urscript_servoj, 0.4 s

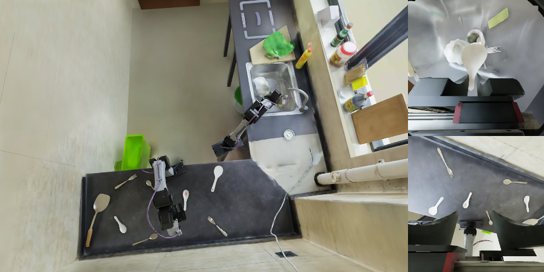R joints -12 85 111 -87 -5 -9, 273 -277 324, 50 -2 -87, -3 -100 0, 87. L joints 111 126 77 -1 -5 46, -217 699 -9, -30 56 -77, 83 -24 -50, 18. Camera 242 -78 1632, -23 11 -97, 42 91 0
servoj([-0.2060, 1.4797, 1.9422, -1.5171, -0.0871, -0.1521]) # right
rq_move(0) # right
servoj([1.9330, 2.2054, 1.3413, -0.0186, -0.0831, 0.7955]) # left
rq_move(203) # left

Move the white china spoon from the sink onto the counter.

servoj([1.7510, 2.0371, 1.4616, -0.4975, -0.2917, 0.7570]) # left
rq_move(255) # left
